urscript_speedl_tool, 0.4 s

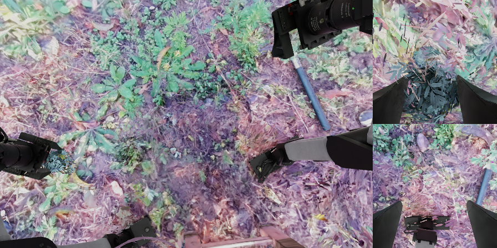R 250 457 279, -21 89 40, 90 1 44, 87. L -428 649 -1, -8 100 0, 28 2 96, 64. Camera 940, -1 99 17, 100 1 0

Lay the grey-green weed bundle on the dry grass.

speedl(in_tool([0.000, 0.000, 0.000, 0.00, 0.00, 0.00]), a=5) # right
rq_move(0) # right
speedl(in_tool([0.099, -0.037, 0.083, 0.01, -0.02, 0.00]), a=5) # left
rq_move(186) # left
